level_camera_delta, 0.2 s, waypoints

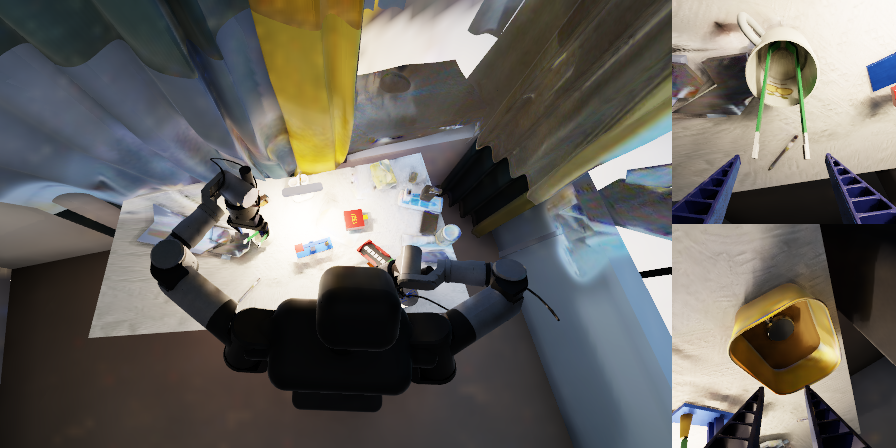R 104 1178 116, -40 90 -15, -29 -29 -91, 35. L -301 1113 314, -3 98 -18, 98 0 -17, 75. Camera 1297, 1 95 30, 100 -1 0

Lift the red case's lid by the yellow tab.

R506489509490517503493 L500500500500500500501
